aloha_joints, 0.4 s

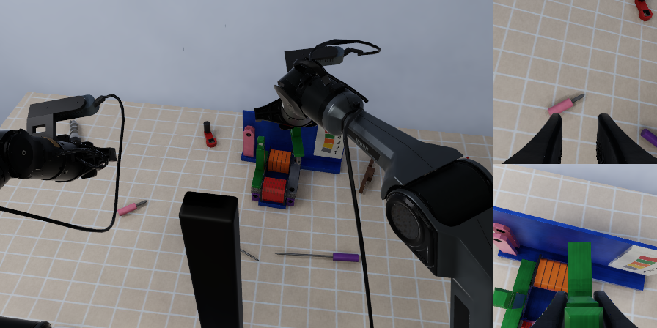R joints 36 114 -99 -24 50 35, 451 -46 192, 59 3 -81, 20 -98 10, 16. L joints 3 59 -39 -11 34 -6, 281 280 202, 65 -6 -76, 16 -97 21, 19. Camera -191 -49 766, 67 10 -74, 15 -99 0
[0.055, 1.027, -0.685, -0.188, 0.597, -0.106, 0.20, 0.633, 1.993, -1.724, -0.425, 0.876, 0.612, 0.16]

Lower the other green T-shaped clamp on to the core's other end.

[0.072, 0.996, -0.637, -0.099, 0.486, 0.081, 0.21, 0.621, 2.078, -1.687, -0.404, 0.868, 0.886, 0.00]
